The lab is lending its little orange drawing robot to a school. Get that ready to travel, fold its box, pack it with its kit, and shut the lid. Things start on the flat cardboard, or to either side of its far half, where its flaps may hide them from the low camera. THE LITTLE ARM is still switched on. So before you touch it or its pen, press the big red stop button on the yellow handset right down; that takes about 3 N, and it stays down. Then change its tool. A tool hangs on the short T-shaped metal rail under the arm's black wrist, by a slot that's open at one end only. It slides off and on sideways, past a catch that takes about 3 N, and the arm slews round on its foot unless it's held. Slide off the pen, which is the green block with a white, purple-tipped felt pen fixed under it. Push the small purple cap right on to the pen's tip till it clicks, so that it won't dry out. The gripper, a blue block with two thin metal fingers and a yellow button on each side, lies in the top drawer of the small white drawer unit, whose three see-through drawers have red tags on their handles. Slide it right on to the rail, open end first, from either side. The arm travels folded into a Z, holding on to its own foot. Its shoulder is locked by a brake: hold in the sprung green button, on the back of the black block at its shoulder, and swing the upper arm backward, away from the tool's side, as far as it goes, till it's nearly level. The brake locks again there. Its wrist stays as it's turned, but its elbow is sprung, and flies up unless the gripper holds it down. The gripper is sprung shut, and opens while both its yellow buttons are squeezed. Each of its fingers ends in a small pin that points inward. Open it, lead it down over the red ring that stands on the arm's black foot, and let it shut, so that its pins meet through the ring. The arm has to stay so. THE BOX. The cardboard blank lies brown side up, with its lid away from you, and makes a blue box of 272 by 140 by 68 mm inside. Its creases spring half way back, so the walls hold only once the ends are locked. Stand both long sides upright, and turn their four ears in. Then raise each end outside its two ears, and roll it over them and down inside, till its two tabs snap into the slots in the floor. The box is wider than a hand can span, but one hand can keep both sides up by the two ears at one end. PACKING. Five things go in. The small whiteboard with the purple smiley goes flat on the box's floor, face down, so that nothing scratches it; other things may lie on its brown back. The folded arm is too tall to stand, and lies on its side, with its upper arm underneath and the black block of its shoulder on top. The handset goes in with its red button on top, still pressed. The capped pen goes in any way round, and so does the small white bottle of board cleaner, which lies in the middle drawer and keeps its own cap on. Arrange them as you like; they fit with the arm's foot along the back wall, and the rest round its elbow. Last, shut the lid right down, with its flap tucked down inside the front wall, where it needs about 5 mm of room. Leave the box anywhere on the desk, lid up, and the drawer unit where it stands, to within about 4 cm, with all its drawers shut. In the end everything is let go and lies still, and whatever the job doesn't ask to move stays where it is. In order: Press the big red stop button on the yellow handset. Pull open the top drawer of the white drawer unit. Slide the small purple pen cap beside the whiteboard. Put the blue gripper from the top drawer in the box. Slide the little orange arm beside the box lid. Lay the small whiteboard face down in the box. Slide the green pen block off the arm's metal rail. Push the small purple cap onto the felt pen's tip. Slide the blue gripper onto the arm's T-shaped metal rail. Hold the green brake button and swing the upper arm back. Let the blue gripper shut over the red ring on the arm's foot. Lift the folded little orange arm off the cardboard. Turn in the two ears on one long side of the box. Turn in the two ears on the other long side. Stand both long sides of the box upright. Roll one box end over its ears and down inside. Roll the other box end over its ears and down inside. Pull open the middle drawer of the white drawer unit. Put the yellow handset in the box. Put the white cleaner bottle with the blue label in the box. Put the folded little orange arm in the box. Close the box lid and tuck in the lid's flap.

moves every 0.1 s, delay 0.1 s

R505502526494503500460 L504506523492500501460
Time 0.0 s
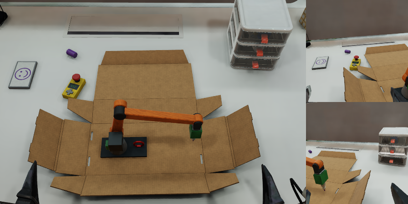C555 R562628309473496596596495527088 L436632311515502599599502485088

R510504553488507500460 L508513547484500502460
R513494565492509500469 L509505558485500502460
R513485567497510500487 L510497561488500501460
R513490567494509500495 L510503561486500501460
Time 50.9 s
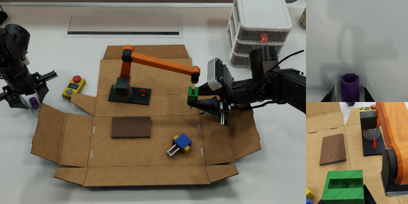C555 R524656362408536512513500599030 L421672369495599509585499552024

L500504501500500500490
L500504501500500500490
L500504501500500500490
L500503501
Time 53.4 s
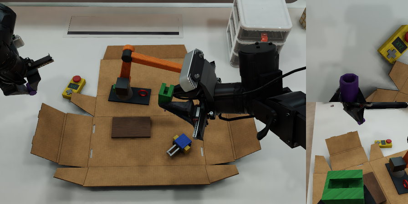C555 R504620337410535527528499596030 L430647364505596527590484540017

R475452470498512500490 L551450478530524487490
R486470485499509500490 L554453477533526487490
R498489499499506500490 L558455476536528487490
R504503507499505499490 L561460474538530487490
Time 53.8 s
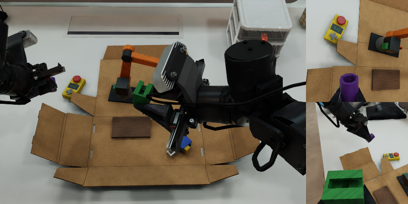C555 R496605326412534533535500594030 L449632353532578554592461502017

R503502505500504500490 L562463473540531487490
R501500504 L563469471542532487490
R501498504501503500490 L564473469544532487490
R500497503 L563482467545531487490
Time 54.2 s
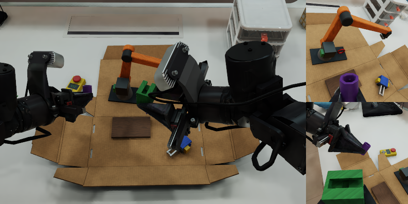C555 R497607327414536535538501592030 L472626341565542563576459449017

R500497502 L561488466547531487490
R500503501 L555503467545528487490
R500510501 L551512468543525488490
R500516500 L529501479529514491490
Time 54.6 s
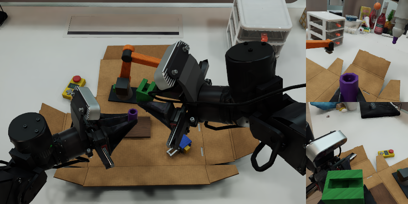C555 R497607328414535537539500592030 L495632330590503544544484412017

R500517500 L509486490517505494490
R500511500 L500483498508500497490
R500505500 L501492499503500499490
L501494500
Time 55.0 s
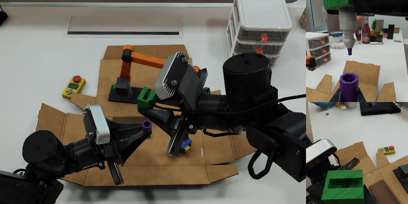C555 R497612328414535537539500592030 L499632326593490536536498407017

R500502500 L501494500
R500502500 L501495500
R500502500 L500497500
R500502500
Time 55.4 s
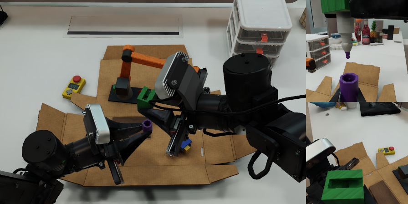C555 R497612328414535537539500592030 L500631326593490536536499407017

hold
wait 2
R500505500
R499508499
R499508499
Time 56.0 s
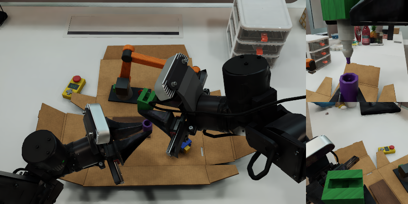C555 R497613328414535537539501592030 L500631326593489536536500407017

R499507500
R499509501
R500511501
R500511501
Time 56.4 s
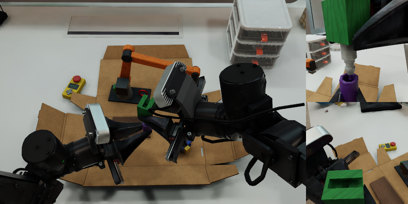C555 R497617327414536536539501592030 L500631326593489536536500407017

R500510501
R500509500
R499509499
R500509499
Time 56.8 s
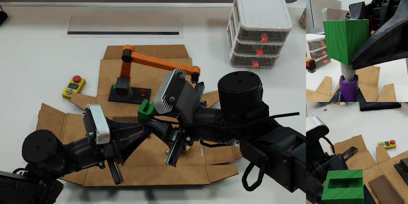C555 R497621328414535537540500592030 L500631326593490536536499407017

R500512499
R500508499 L501498500
R500506499 L501498499
R500506498 L501498499
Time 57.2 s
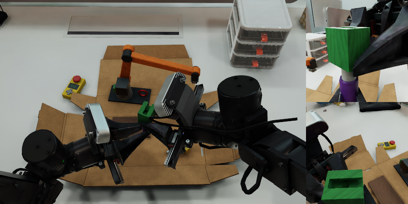C555 R497622328414533538540499592030 L499631326593490536536499407017

R500506498 L500498499
R500505498 L501498499
R500505498 L501498499
R501505498 L500498500
R501505498 L500498500
R500504498 L500498500
R500504499 L500497500
R500503499 L500497500
R500503499 L500497500
R500503499 L500497500
R500503499 L500497500
R500503499 L500498500
R500502499 L500498500
R500502499 L500497500
L500498501
L500498501501500500523
L500498500501500500523
